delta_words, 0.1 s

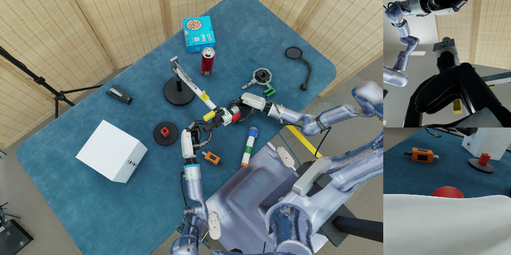R 189 890 334, -75 28 -59, -65 -25 71, 53, tips -27 87 122, -43 128 141, -31 76 72, -48 78 65, -63 79 55. L 65 759 235, 79 -33 52, -57 -9 81, 27, tips 10 94 114, 31 116 139, 28 79 84, 44 75 72, 59 76 62. Camera 920, 0 96 30, 100 0 0

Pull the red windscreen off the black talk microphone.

R up 1 tipaway 0 open 22t499497503i500508501 L right 0 tipaway 0 close 26t500500500i500500500
